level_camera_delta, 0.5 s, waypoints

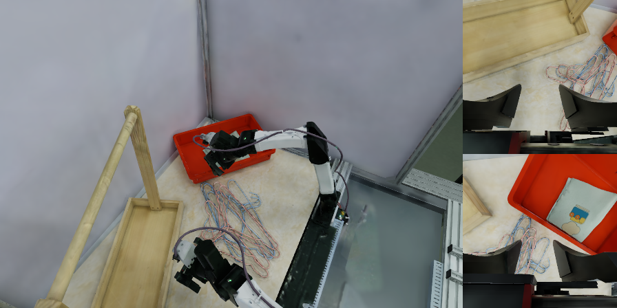R -53 990 788, -49 77 40, 59 -4 81, 71. L -126 975 357, -66 61 44, 44 -16 88, 86. Camera 1140, 0 76 65, 100 0 0

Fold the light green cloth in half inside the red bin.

R454518611505537507495
